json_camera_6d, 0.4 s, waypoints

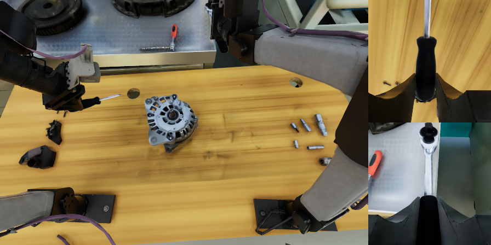R 110 -317 532, -9 -74 67, 99 -10 3, 24. L -295 -56 458, 34 20 92, 34 89 -31, 25. Camera 541, -3 -41 -91
{"right": {"position": [0.110, -0.317, 0.532], "rotation": [-0.045, -0.670, -0.741, 0.995, -0.097, 0.027], "gripper": 0.024}, "left": {"position": [-0.295, -0.056, 0.458], "rotation": [0.877, -0.417, -0.239, 0.336, 0.888, -0.314], "gripper": 0.025}}

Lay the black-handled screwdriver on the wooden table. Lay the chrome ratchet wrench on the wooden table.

{"right": {"position": [0.132, -0.286, 0.464], "rotation": [-0.100, -0.606, -0.789, 0.933, -0.332, 0.137], "gripper": 0.000}, "left": {"position": [-0.333, -0.042, 0.516], "rotation": [0.828, -0.542, -0.141, 0.478, 0.815, -0.327], "gripper": 0.000}}
